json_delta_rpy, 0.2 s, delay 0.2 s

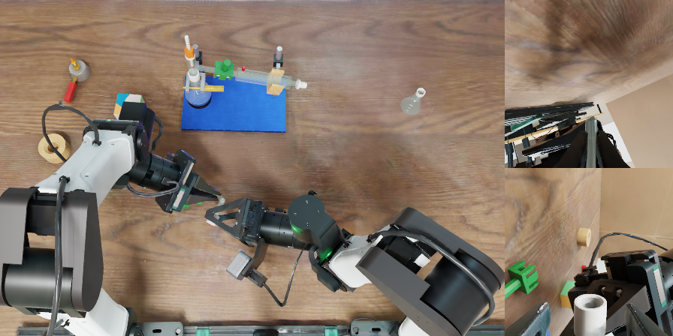R 209 90 117, 22 95 -22, 2 22 98, 48. L 255 95 103, -15 -79 -59, 82 -44 37, 7. Camera 31 33 906, 32 -1 -95, -1 -100 1

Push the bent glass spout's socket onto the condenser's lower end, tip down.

{"right": {"position": {"x": -0.2, "y": -0.1, "z": -0.6}, "grip": 0.06}, "left": {"grip": 0.00}}
